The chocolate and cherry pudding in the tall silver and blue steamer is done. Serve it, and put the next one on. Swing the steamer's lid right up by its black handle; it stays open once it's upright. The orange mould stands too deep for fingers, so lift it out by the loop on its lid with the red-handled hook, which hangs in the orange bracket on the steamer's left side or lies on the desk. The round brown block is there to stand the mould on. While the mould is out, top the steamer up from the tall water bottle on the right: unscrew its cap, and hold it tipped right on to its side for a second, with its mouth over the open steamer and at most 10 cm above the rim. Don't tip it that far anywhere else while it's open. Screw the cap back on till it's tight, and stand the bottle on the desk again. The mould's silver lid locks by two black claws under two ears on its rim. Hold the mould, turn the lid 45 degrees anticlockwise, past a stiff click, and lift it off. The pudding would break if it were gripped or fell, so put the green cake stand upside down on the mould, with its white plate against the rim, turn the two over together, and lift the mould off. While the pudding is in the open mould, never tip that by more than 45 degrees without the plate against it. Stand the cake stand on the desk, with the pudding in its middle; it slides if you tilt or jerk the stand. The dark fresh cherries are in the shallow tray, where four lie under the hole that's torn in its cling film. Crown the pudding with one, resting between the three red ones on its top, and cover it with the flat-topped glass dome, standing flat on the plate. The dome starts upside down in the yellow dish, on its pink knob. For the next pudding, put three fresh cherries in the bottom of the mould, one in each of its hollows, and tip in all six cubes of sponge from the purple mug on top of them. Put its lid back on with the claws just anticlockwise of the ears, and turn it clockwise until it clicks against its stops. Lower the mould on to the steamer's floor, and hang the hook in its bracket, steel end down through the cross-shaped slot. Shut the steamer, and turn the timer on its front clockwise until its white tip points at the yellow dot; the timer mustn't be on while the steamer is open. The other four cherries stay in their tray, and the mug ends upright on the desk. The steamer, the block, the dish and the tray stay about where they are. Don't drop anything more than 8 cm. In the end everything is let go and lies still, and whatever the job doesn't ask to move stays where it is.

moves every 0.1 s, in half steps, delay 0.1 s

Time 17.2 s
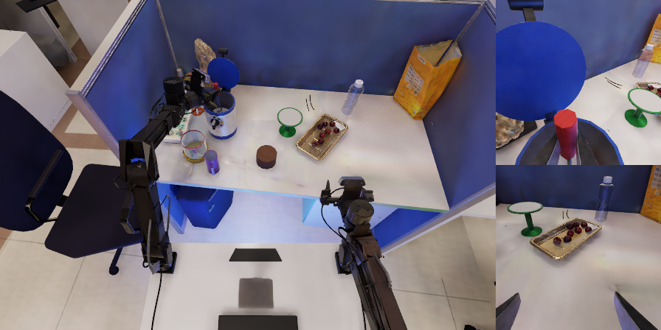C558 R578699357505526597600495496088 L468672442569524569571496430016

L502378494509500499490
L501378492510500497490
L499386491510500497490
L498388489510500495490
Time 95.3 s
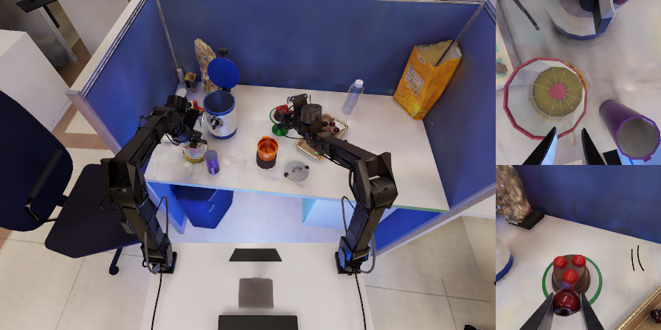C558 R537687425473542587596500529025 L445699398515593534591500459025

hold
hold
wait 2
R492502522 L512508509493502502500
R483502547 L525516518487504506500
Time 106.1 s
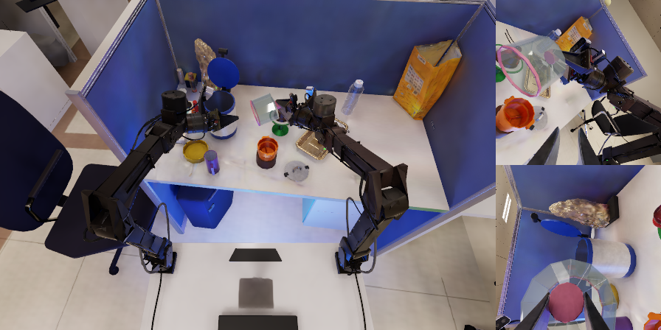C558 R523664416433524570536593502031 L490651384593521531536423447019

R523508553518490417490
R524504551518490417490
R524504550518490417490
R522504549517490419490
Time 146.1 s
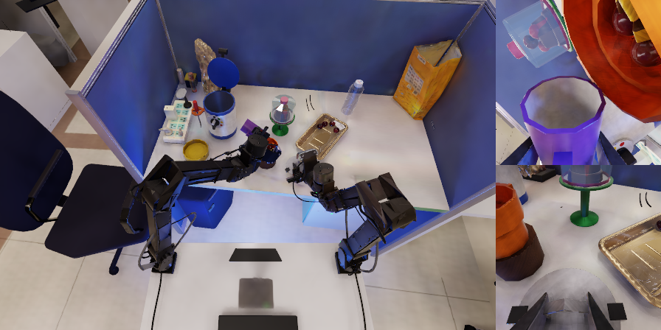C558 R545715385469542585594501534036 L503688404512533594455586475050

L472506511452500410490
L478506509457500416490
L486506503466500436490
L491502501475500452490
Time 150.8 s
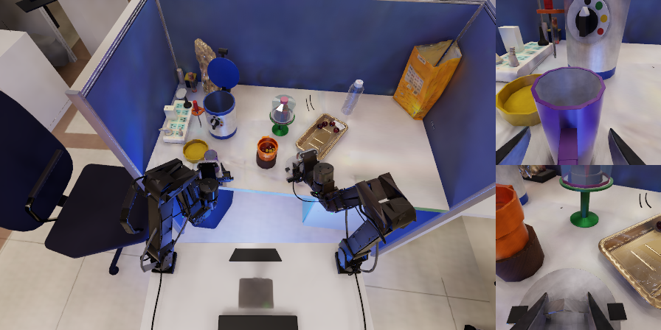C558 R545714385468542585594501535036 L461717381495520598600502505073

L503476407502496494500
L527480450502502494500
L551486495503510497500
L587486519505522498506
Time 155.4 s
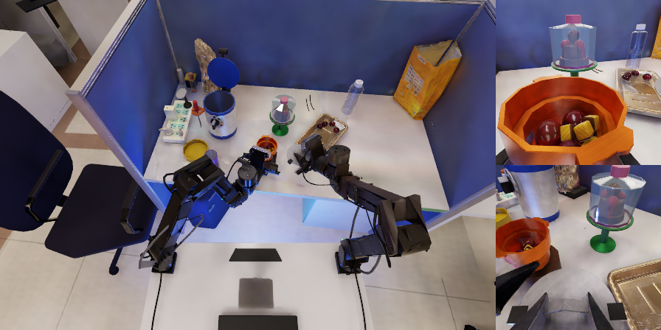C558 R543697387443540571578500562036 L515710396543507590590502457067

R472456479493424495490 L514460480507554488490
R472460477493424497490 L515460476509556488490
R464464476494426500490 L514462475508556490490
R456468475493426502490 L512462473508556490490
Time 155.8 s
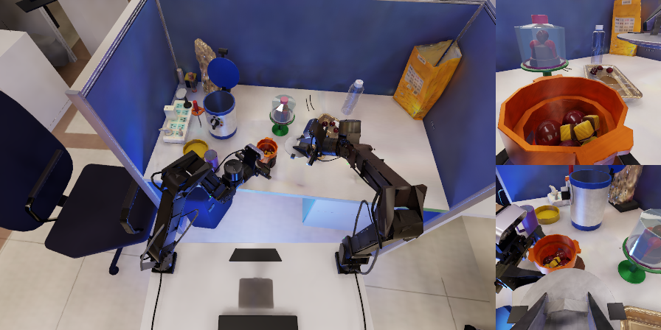C558 R538685388419543539542498591036 L515708392570507571571500430067

R430484476493430502490 L512464473507556492490
R405498475492434504490 L511466470507556494490
R401506480492450504490 L511468476507546494490
R412508484492466505490 L509470482507534492490
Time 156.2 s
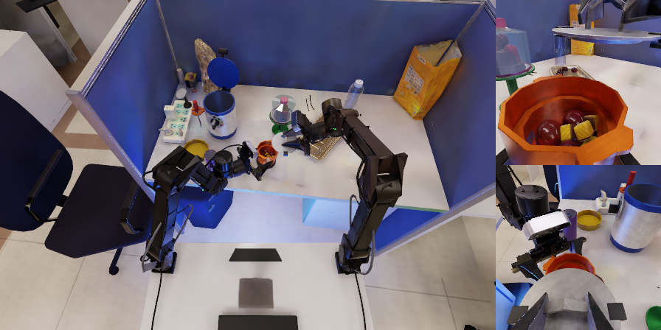C558 R524683387411546502501499600036 L516706388590506544544497410067

R438504490493484506490 L508474490507520494490
R459504491493494506490 L506480496507508494490
R479498494494498504490 L504484500506504496490
R492498493492500504490 L504482500506502496490
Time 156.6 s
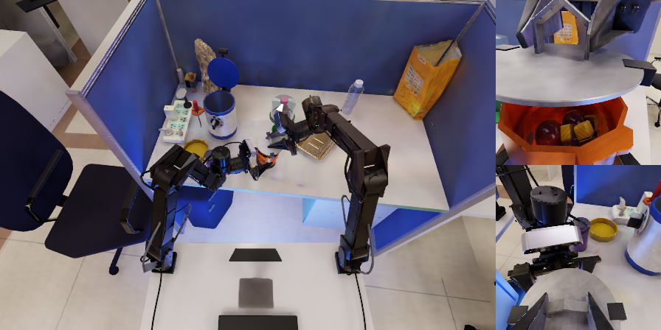C558 R514685387411545492491498600036 L517705387594504534534497406067

R497500490490500503490 L504482500506502496490
R497500490492498504490 L504480501507502494490
R497498490493498502490 L504482501507502494490
R498498489493498502490 L503488499
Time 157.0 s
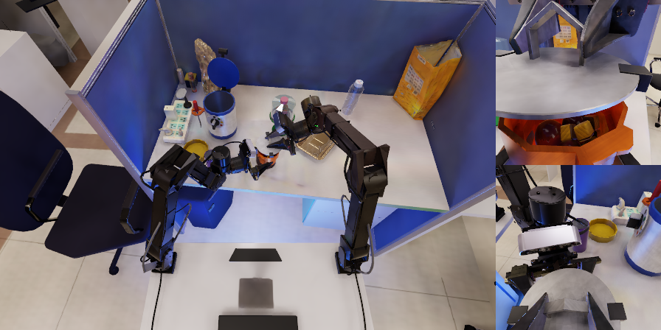C558 R513685387411545492491499600036 L517704387594503534534498406067

R499498491495498502490
R498496495
R499498497
hold
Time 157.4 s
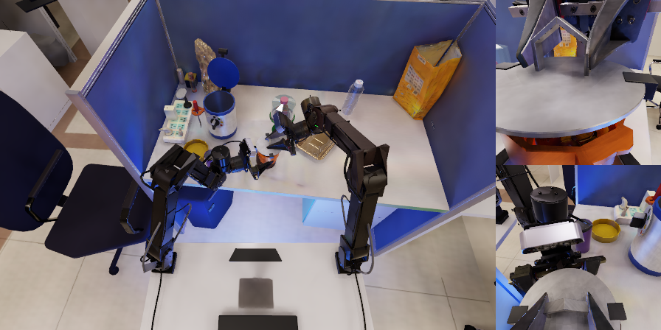C558 R513685386411544491491502600036 L517702387594501533533499406067

hold
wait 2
R499506497501502503490
R498512495504502506490
R499510497505502504490
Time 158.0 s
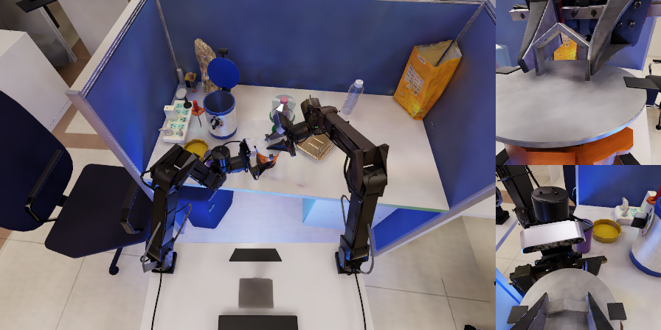C558 R513686386410543491491502600036 L518703387594501533533499406067

R499504502
R499506502
R500508500
R500510500
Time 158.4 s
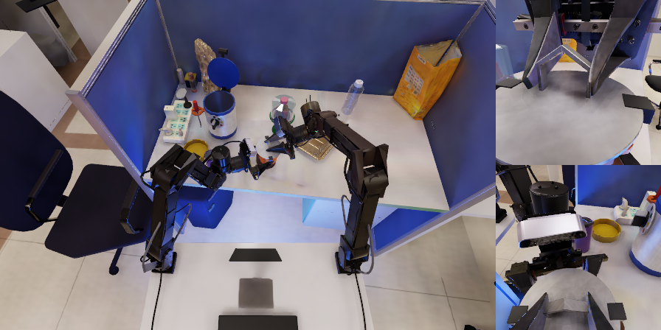C558 R513688386409542492491500600036 L518703387594501533533499406067

R499514502
R499510502501512498490
R500508504501524498490 L501496503
R500504506501532498490 L500492504
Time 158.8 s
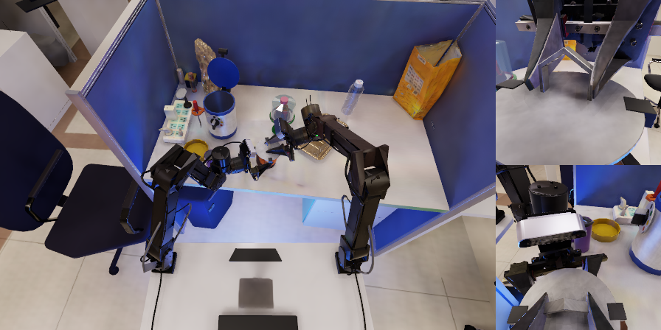C558 R513690385409541495495500600036 L517704386595502533533498405067

R498502510501536498490 L500492506
R498504510500524496490 L500492506
R499504508500512496490 L500492506
R499506504499506497490 L499496502
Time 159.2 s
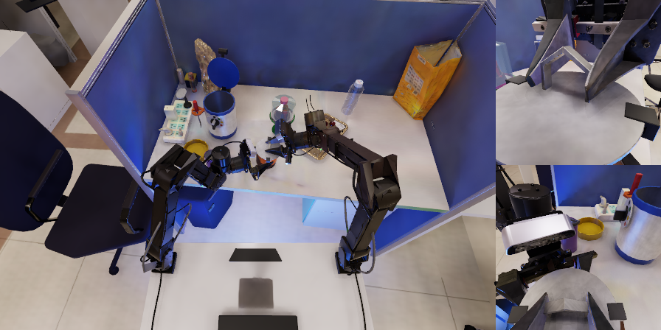C558 R513689386409540510510499599036 L518703386594502533533499406067

R499506502
R499508502
R500508500
R500508500
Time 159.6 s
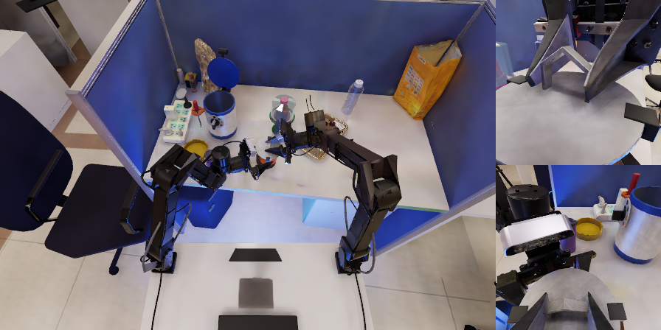C558 R513689386409540511512499599036 L517703387594502533533499406067

R500508500
R500506500
R500506500
R500506500
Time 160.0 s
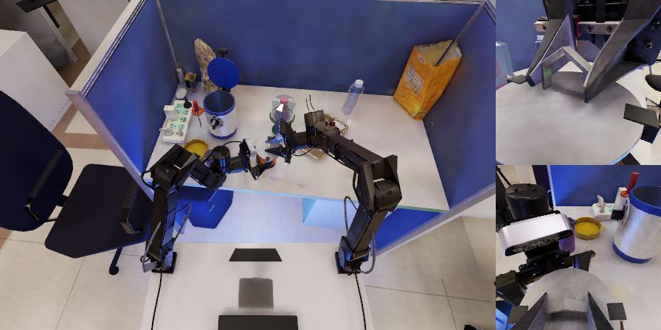C558 R513689386409541512512499599036 L517703387594502533533498406067

R500504500
R502504501
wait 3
R500502500499500497490
R500500500497500497490
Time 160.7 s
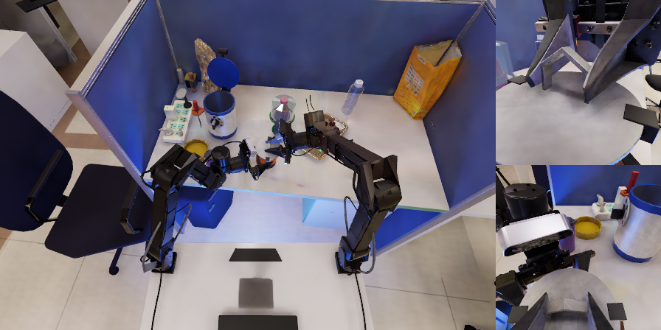C558 R513689386410541512513500599036 L517703387594502533533498406067

R502500501498510499490
R501500503498522499490
R500500504500538500490
R499498508499546502490 L499498504
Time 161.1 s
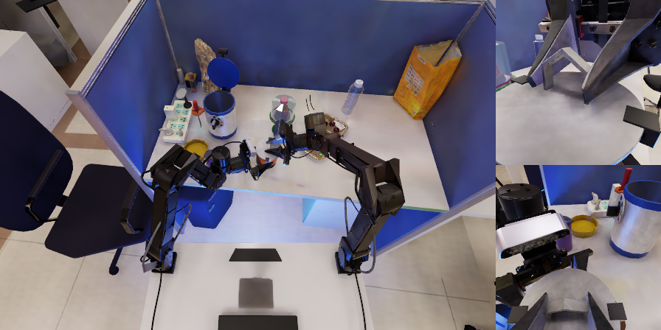C558 R513689386411542519521500598036 L518703386595502532532498405067

R501498509497552503490 L500498504
R503498510497556503490
R504498508497554503490
R504498508496552505490
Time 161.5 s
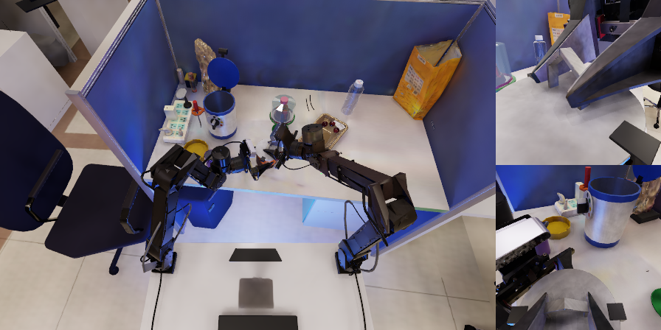C558 R513689387423542548552498586036 L518703386595502532532498405067

R504500506496544505490
R504500501496536505490
R503502499494520504490
R502502501494508504490
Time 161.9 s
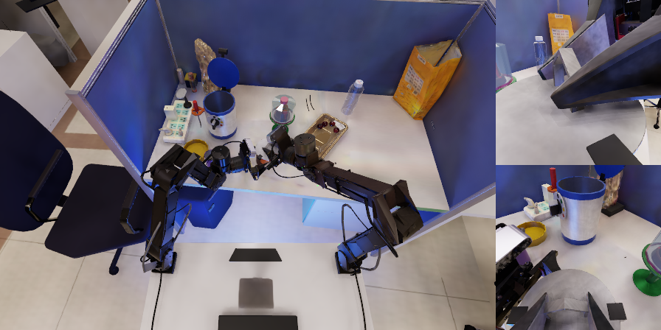C558 R513689387437541566571497570036 L518703386595501532532498405067

R501502503494504504490
R502502501494504504490
R502502501494504504520
R502502501494504504520
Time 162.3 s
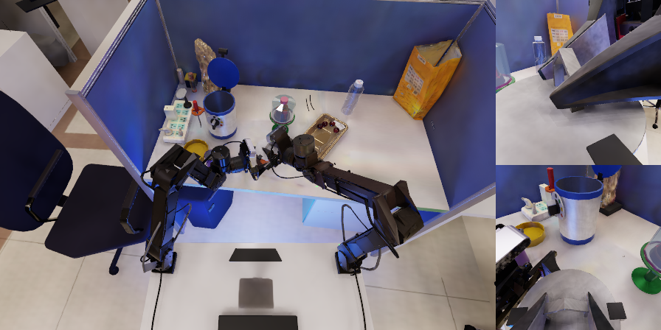C558 R514689387438541567573498568039 L518703386595501532532498405067

R498496499499500504514 L496506499
L495506496
R503498503 L496506494
R503498503 L498506495
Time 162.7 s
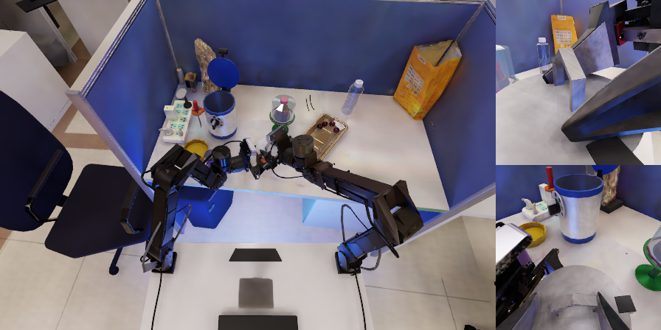C558 R513690387438541566573501568055 L518702387594501534534499406067

R503498503 L498504495
R519486484 L500504496
R536474466 L501504496
R542466456
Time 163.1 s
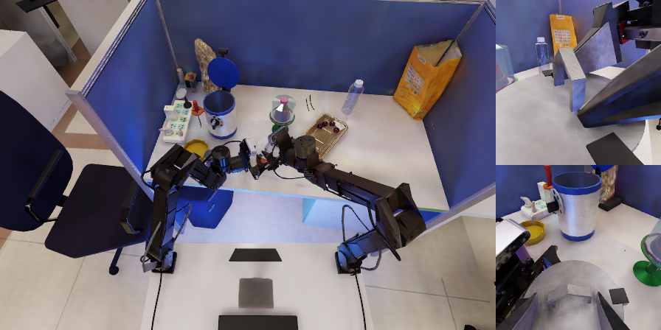C558 R516689385439543567574501567055 L518702387594501533533499406067

R538460454506496502500 L501504498
R555466450512494509500 L499508508497480501490
R573474448520492514500 L498510516496462500490
R581478449525492518500 L498508523496450499490
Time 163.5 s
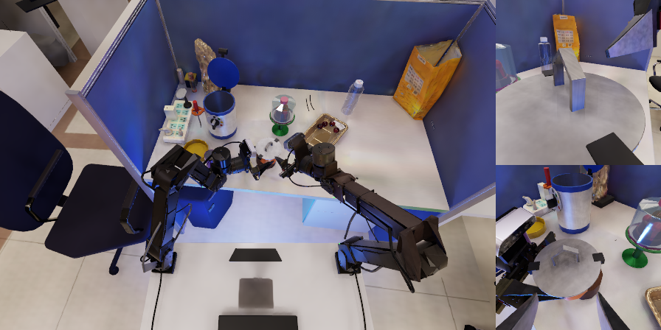C558 R531687374439540568575503566055 L518704387590502543543499410067

R578470450529490519500 L495504526498448499490
R576468449530488517500 L494504528499446497490
R577470448529488515500 L492504527499446497490
R557474455526488512500 L490508526499446497490
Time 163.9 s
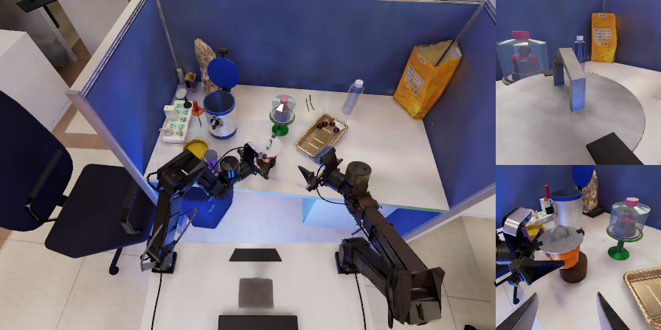C558 R549685365435523572575504566055 L517704391572501570570499428067

R537476465521488508500 L491512529498446499490
R511480481516490504500 L490510526498448499490
R497482490513492500500 L489512524498448499490
R493484495510494497500 L490524522498452499490
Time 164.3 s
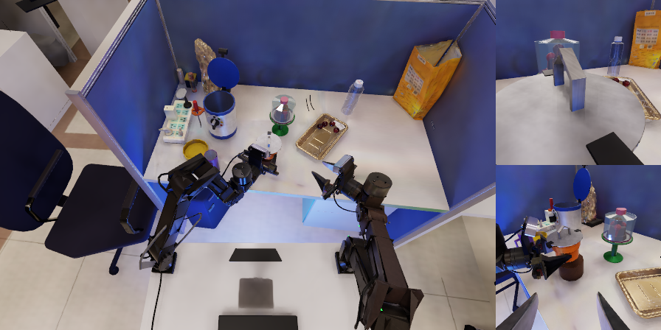C558 R554683361432516572573503568055 L517705395549501587587499451067

R494486498510494497500 L491534518497458501490
R496488499507496498500 L492534510497474501490
R496484499509496499500 L494530504500488500490
R497488501507498498500 L497518501500496500522
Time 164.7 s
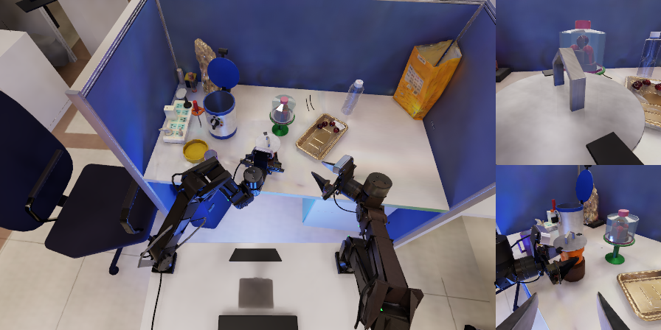C558 R554683360431515571572502569055 L516710398529501596596499471067

R497492501 L498510499500498500522
R498496499 L498508499497498501515
L496518499495500507500
L498520499493500506500
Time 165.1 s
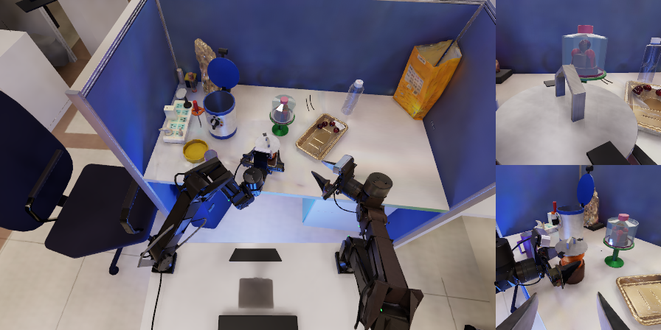C558 R554682360431514571572500570055 L516709398529498596596497471087

L499522497493500506500
L498518499496500505500
L498512499
L498510499
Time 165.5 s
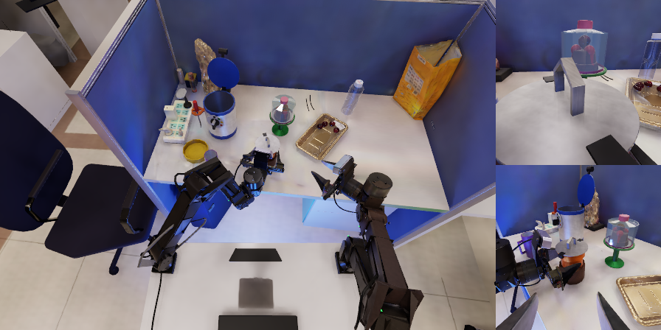C558 R554682360431514571571500570055 L516710398529500596596499471087

L498510499
L498508499
hold
hold
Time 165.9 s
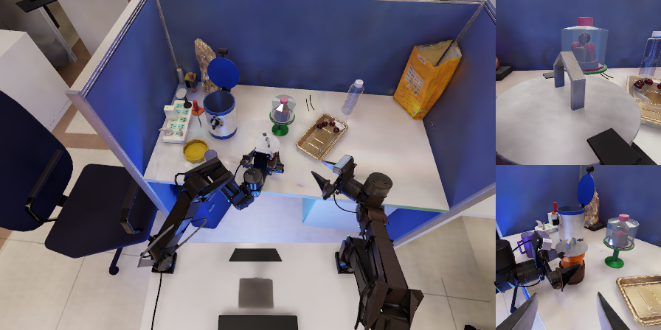C558 R554682360431514571571500570055 L515711398529501596596499471087

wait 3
L491498467
L480496433
L478484415
L478478417504500495500
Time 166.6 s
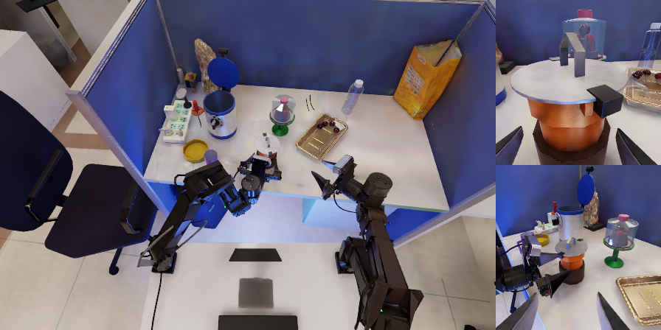C558 R554682360431514571572500570055 L513713389529503596596501471087

L456468462500496496491
L437456504497494497491
L406442535494490498478
L388442542490492503482
